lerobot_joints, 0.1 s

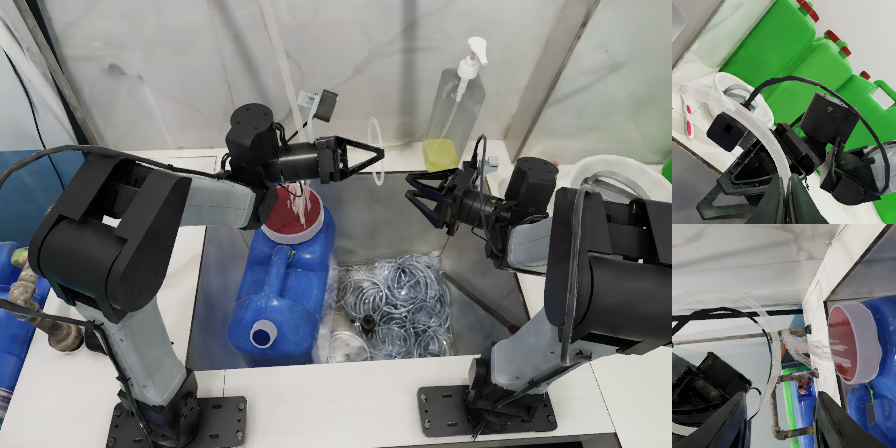R joints -14 89 24 44 -69 75, 329 -152 152, 56 82 -13, -13 -7 -99, 35. L joints -24 104 50 57 62 -47, 331 -79 235, 7 -100 2, -72 -4 70, 4. Camera -117 0 721, 55 -2 -83, -5 -100 0
{"right_j1.pos": -14.1, "right_j2.pos": 89.0, "right_j3.pos": 24.1, "right_j4.pos": 44.3, "right_j5.pos": -69.0, "right_j6.pos": 74.5, "right_grip.pos": 36, "left_j1.pos": -23.8, "left_j2.pos": 103.6, "left_j3.pos": 49.7, "left_j4.pos": 56.5, "left_j5.pos": 61.9, "left_j6.pos": -46.6, "left_grip.pos": 4}

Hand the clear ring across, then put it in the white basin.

{"right_j1.pos": -13.9, "right_j2.pos": 89.0, "right_j3.pos": 24.4, "right_j4.pos": 43.1, "right_j5.pos": -69.4, "right_j6.pos": 73.7, "right_grip.pos": 35, "left_j1.pos": -24.8, "left_j2.pos": 103.6, "left_j3.pos": 48.8, "left_j4.pos": 58.1, "left_j5.pos": 60.0, "left_j6.pos": -48.8, "left_grip.pos": 0}
